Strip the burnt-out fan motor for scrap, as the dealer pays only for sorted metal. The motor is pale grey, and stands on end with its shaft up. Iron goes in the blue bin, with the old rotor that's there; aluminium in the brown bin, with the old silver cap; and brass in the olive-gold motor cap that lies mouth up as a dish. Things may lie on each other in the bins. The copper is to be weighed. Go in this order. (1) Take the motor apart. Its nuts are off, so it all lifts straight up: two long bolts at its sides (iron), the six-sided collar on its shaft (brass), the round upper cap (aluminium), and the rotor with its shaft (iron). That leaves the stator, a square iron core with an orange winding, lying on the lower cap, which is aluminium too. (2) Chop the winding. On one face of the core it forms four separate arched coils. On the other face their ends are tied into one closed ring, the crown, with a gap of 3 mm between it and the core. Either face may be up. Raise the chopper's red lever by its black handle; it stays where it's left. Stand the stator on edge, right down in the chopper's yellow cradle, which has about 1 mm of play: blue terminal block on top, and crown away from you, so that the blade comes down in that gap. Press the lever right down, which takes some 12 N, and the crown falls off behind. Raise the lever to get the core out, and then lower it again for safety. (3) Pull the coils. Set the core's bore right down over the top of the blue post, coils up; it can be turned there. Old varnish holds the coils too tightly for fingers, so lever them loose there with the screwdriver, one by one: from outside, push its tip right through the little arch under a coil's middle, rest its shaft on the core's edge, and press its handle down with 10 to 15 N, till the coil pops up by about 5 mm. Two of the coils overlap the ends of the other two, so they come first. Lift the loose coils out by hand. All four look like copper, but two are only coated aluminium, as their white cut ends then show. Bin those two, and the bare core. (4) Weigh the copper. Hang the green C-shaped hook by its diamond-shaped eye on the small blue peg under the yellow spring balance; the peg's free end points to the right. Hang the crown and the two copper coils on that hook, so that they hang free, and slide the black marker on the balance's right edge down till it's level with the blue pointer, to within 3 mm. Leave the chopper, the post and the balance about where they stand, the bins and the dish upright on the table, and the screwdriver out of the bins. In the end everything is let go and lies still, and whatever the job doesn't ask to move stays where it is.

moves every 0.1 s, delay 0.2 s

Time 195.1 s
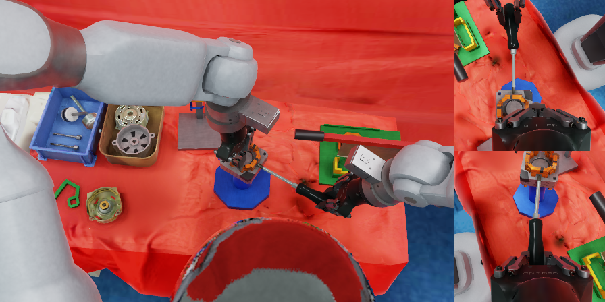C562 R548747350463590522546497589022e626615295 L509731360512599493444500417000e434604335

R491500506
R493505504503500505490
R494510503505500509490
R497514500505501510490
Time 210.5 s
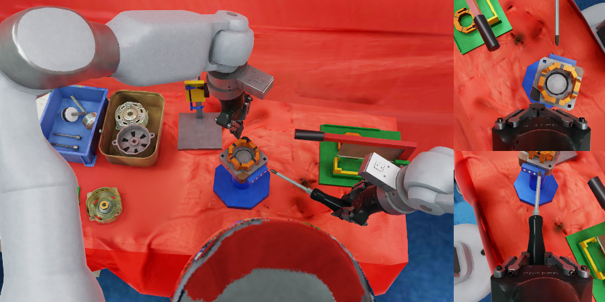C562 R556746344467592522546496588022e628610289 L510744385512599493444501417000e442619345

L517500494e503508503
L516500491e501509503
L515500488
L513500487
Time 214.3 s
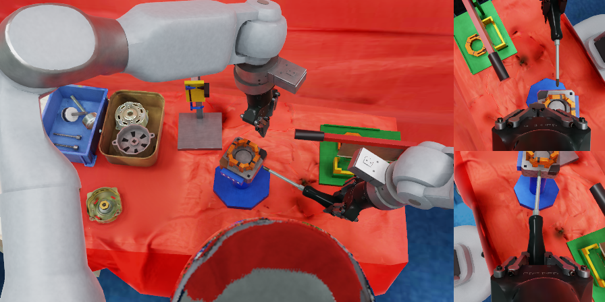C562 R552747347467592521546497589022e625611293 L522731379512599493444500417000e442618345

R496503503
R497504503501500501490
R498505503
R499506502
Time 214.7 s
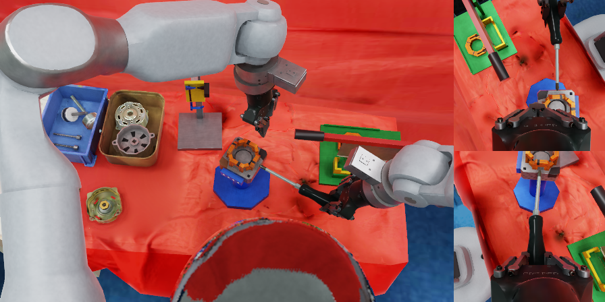C562 R550748348465591521546497589022e625612295 L522731379512599493444500417000e442618345

R499504502
hold
hold
hold
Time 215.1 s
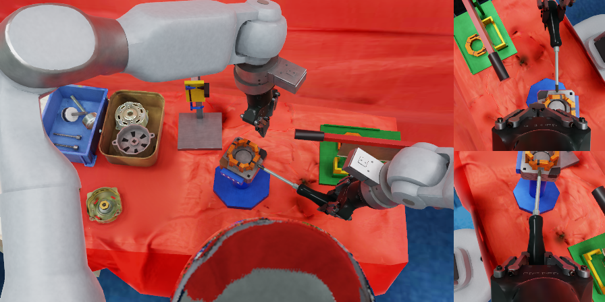C562 R550749348465591522546497589022e624613296 L522731379512599493444500417000e442618345

R499501502
R496502503
R494501505501500501490
R493501505
R492501506
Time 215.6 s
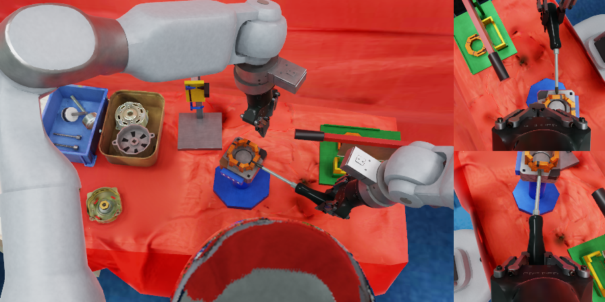C562 R548749349465591522546497589022e624613298 L522731379512599493444500417000e442618345

R490500507
R492504506503500504490
R494509504505500508490
R496514502505501510490
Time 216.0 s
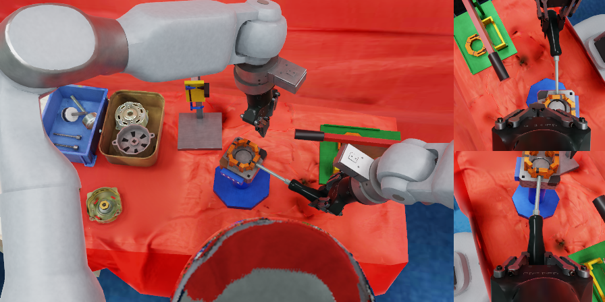C562 R545750352462589524546495589022e624616300 L522731379512599493444500417000e442618345

R496514503506501511490
R496514503507501511490
R495514503507501511490
R495514504507501511490
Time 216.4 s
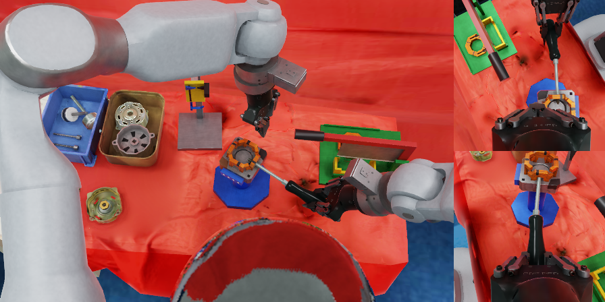C562 R543755353449580532547494588022e629625298 L522731379512599493444500417000e442618345

R495513504507500511490
R495512504506500510490
R496511503505501508490
R497510502504501506490
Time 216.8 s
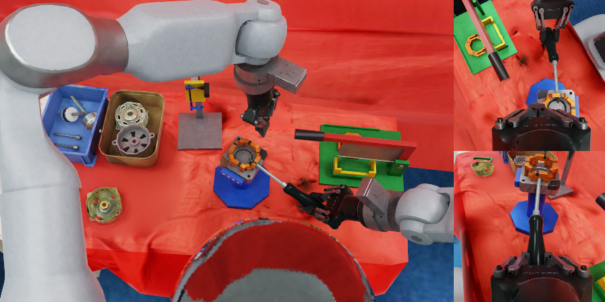C562 R540760355437567539548493588022e633635298 L522731379512599493444500417000e442618345

R499506501502500503490
R500506501501500503490
R500507501502500503490
R499508502502500504490
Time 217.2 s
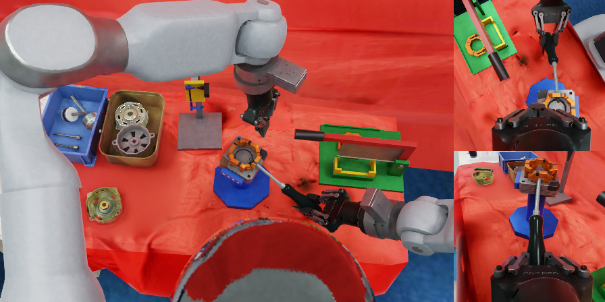C562 R539762356433561542548493587022e633642298 L522731379512599493444500417000e442618345

R499508502502501504490
R500509502502501503490
R501507500
R502505499
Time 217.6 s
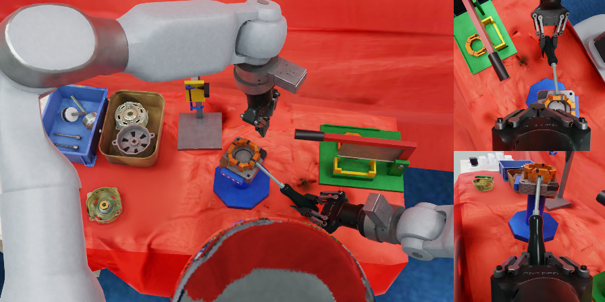C562 R537764357429554545549492587022e634646299 L522731379512599493444500417000e442618345

R502503499
R502503499
R502503499
R502503499
R502503499
R501503499
R501503500
R501502500
R501502499
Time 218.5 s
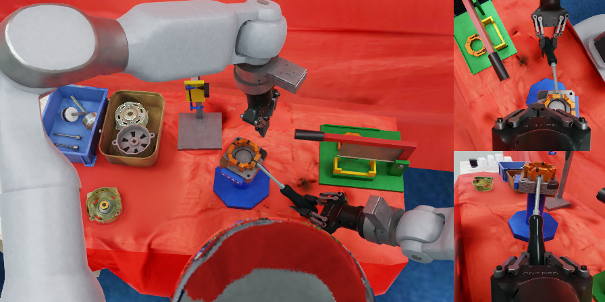C562 R537764357429554545549492587022e634647299 L522731379512599493444500417000e442618345

R501501499
R501501499
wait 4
R506497497498500496490
R511493493495500492490
R511487493494499491490
R509485494494499492490
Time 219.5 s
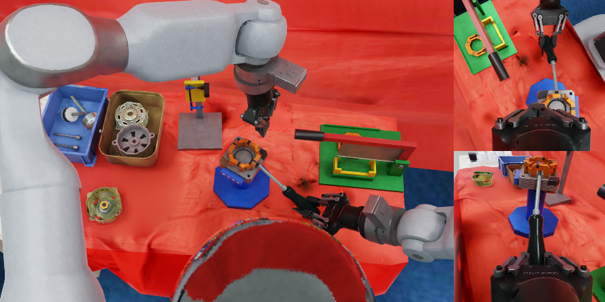C562 R541765355434561543549492587022e634643298 L522731379512599493444500417000e442618345

R508482495494500492490
R508480494495500491490
R508479494495499491490
R507478494494499491490
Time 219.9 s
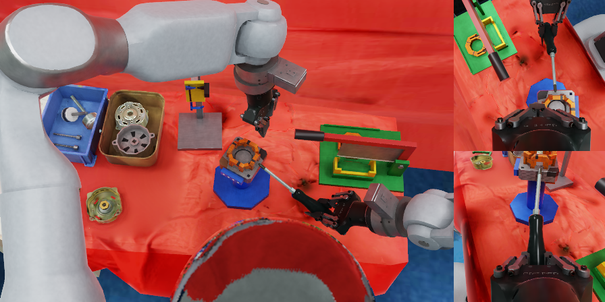C562 R547761351444575536548494587022e634631295 L522731379512599493444500417000e442618345

R509476494494499490490
R509473492494499490490
R511471492494499490490
R512471491494499489490
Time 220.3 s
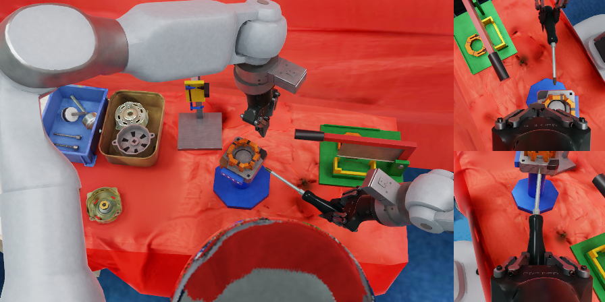C562 R554754346458587526548497588022e631619292 L522731379512599493444500417000e442618345

R505481497497499494490
R496490502
R495496502
R495496503
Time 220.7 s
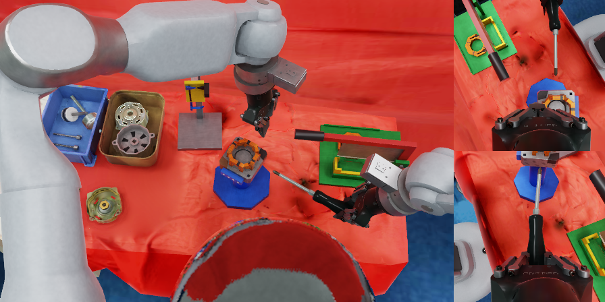C562 R558748343467592520547498588022e628611289 L522731379512599493444500417000e442618345

R495496503
R496496503
R496496503
R495496503
R495496503
R496496503
R496496503
R495496503
R495497503
R505503497499507500490
R513509492497515498490
R516513486496517498490
R515513486496517499490
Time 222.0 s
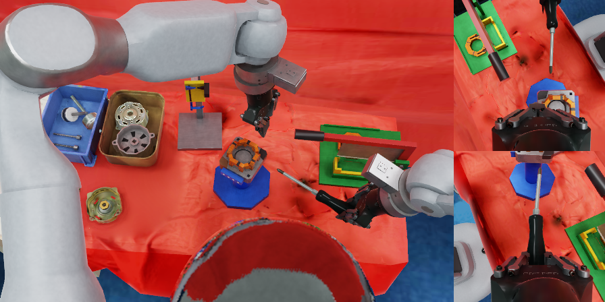C562 R562750342472594521557498582022e629612288 L522731379512599493444500417000e442618345

R516514486495518498490e501501501
R515513487496517498490e497499505
R514514489496515498490
R513516489496515498490
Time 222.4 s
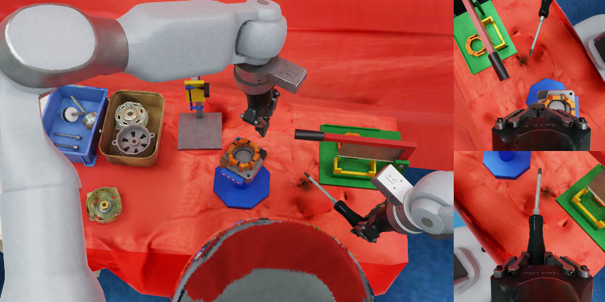C562 R571756336482596521577501564022e631614287 L522731379512599493444500417000e442618345

R509521495498511499490
R503526498500506500490
R500528501500503501490
R497528503
